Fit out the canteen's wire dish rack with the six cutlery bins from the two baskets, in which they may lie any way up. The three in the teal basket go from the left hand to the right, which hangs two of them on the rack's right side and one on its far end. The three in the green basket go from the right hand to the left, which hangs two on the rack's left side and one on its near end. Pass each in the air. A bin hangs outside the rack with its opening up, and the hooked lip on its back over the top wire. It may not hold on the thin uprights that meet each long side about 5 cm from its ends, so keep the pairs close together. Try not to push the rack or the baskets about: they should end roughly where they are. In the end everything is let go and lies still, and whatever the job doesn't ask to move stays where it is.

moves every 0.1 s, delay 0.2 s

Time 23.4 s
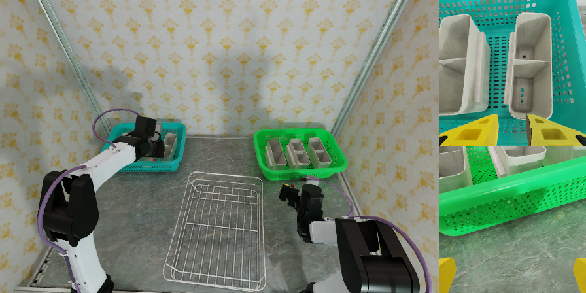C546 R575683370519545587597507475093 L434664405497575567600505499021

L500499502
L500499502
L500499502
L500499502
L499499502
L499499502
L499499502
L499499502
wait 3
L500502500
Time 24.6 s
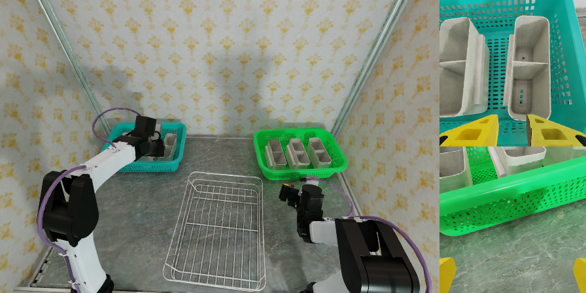C546 R575683370519545587597507475093 L435664405498574567600505498021

L500502500
L501507510501504500500
L503511520502508500500
L503520530501510500500
L499528534500509501500
L497526526500507501500
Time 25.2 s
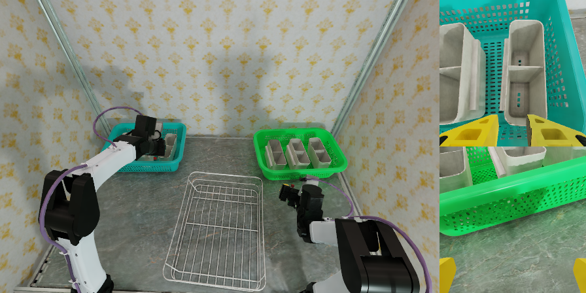C546 R575683370519545587597507475093 L436664408501574568600505493021

L498524520499504501500
L499519516
L500517517500501500500
L498519514
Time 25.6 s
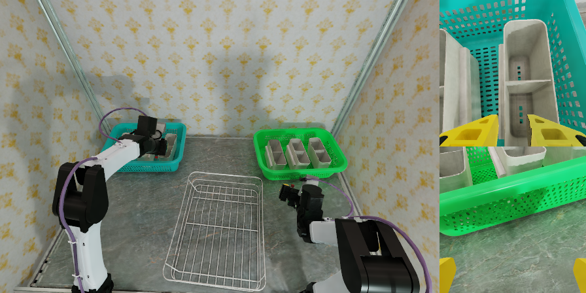C546 R575683370519545587597507475093 L435671415504575566599506487021

L496520510498499500500
L495519506
L495518505497498500500
L494518504497498500500
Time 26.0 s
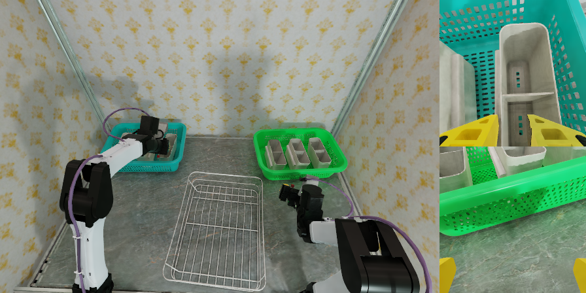C546 R575683370519545587597507475093 L436675418505575566599506487021

L494519504497498501500
L493520501496497501500
L494517500496498501500
L494515500497498501500
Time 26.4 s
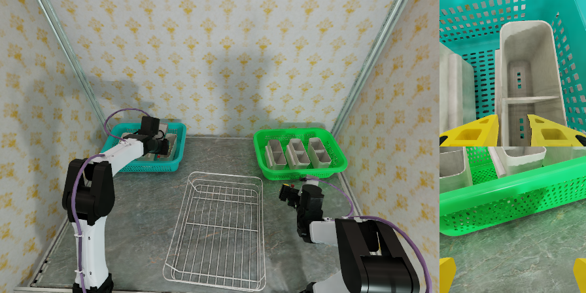C546 R575683370519545587597507475093 L436676419504576565599506487021

L494513499497498501500
L494513499497498501500
L494513499497498501500
L494513499497498501500
L495512499497498500500
L496509499
